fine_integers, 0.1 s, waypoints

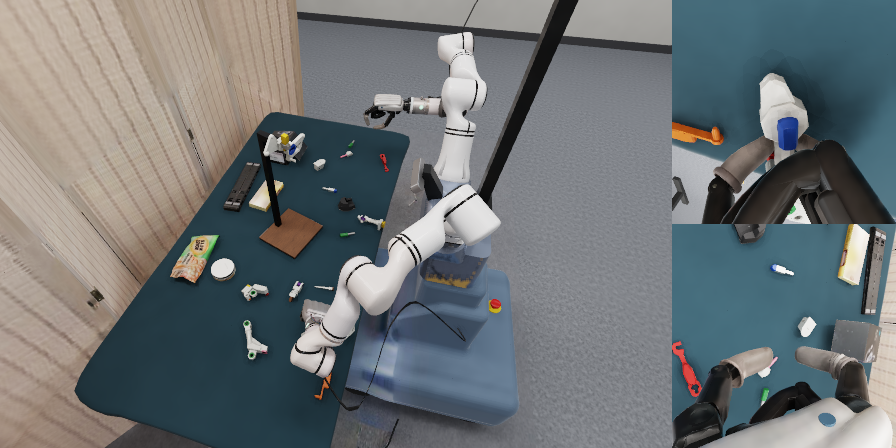R 283 -375 238, 48 31 -82, 84 8 53, 19, tips 14 96 116, 4 117 149, -8 77 94, -25 82 78, -43 76 77. L 288 359 23, -31 17 -94, 17 -96 -23, 15, tips 17 97 113, 44 111 139, 34 76 79, 51 74 70, 61 81 51. Camera 133 785 1053, 15 -63 -76, -97 -24 0
28278,-37508,23792,18207,21713,8521,1920,1416,9578,11610,447,11718,14910,-801,7742,9382,-2470,8160,7751,-4316,7559,7704,28808,35947,2251,-28883,-3034,4319,1457,1677,9661,11251,4375,11117,13910,3419,7560,7867,5093,7444,6977,6084,8050,5131

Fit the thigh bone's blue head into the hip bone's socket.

28255,-37472,23792,18197,21721,8518,2684,1423,9611,11511,447,11645,14886,-801,7742,9382,-2471,8160,7751,-4316,7559,7699,28917,36053,6213,-28795,-3019,4209,0,1679,9659,11256,4375,11118,13911,3418,7561,7865,5092,7444,6975,6084,8050,5131
